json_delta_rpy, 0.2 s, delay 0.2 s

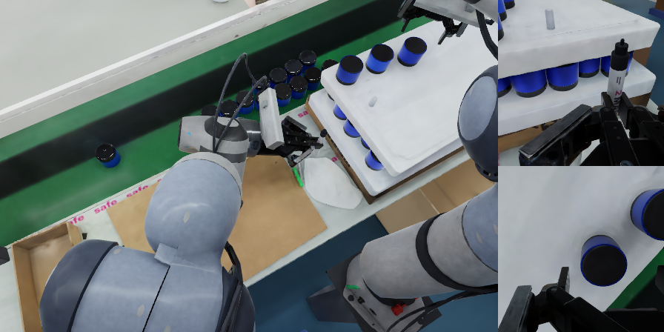R 431 -661 294, 0 1 -100, 81 58 1, 88. L 346 -322 179, -35 -87 -35, -93 37 1, 13. Camera 74 23 970, 35 -19 -92, -48 -88 0

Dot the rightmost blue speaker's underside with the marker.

{"right": {"position": {"x": -0.2, "y": 0.6, "z": -0.3}}, "left": {"grip": 0.00}}
